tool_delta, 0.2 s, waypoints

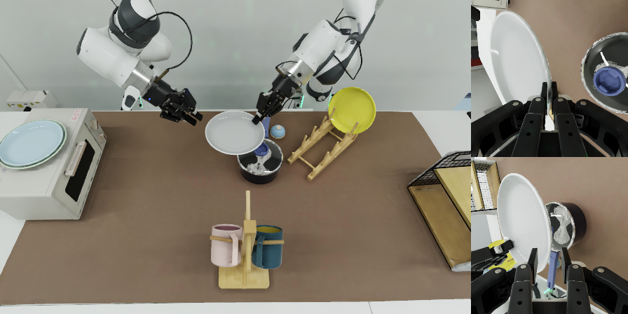R -115 590 568, 73 67 -10, -66 74 9, 30. L 76 625 597, -60 67 -44, 54 74 39, 7. Camera 889, 1 81 59, 100 -1 0

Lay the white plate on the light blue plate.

R503499504500501501500 L500500500500500500493
